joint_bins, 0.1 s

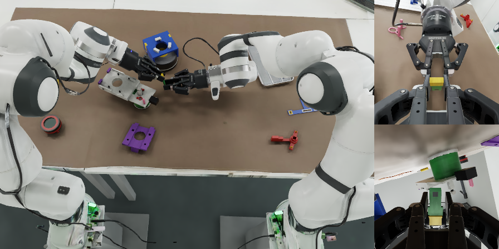R joints 4 31 27 -118 97 124 48, 465 89 73, -8 97 -21, -96 -2 29, 30. L joints -11 11 -4 -127 -69 114 113, 478 110 109, -15 -84 -52, -96 -1 29, 23. Camera -181 9 1031, 44 0 -90, 3 -100 2

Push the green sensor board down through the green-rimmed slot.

127 126 127 126 127 126 128 87 128 128 128 128 128 128 128 0
